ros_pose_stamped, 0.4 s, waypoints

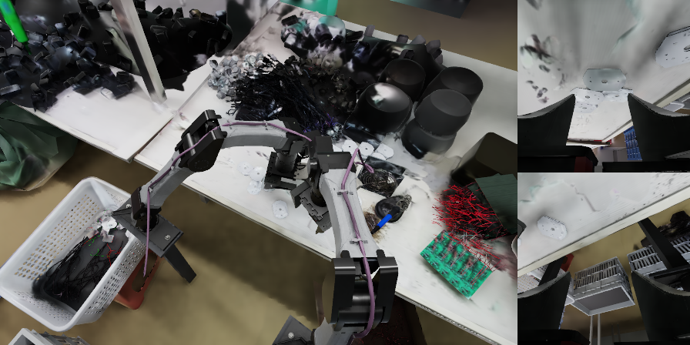R 255 -103 152, 12 -5 -99, -35 -94 0, 86. L 352 89 35, -3 6 -100, -92 -40 0, 74. Camera -92 -187 908, 43 31 -85, 59 -81 0
right_pose: {position: {x: 0.2547, y: -0.1032, z: 0.1519}, orientation: {x: 0.982, y: -0.177, z: 0.065, w: 0.013}}
right_gripper: {position: 0.0863}
left_pose: {position: {x: 0.3522, y: 0.0890, z: 0.0350}, orientation: {x: -0.836, y: 0.547, z: 0.027, w: 0.016}}
left_gripper: {position: 0.0741}

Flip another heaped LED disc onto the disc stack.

right_pose: {position: {x: 0.2548, y: -0.1030, z: 0.1520}, orientation: {x: 0.982, y: -0.177, z: 0.065, w: 0.013}}
right_gripper: {position: 0.0867}
left_pose: {position: {x: 0.3477, y: 0.0838, z: 0.0207}, orientation: {x: -0.836, y: 0.549, z: 0.020, w: 0.010}}
left_gripper: {position: 0.0736}
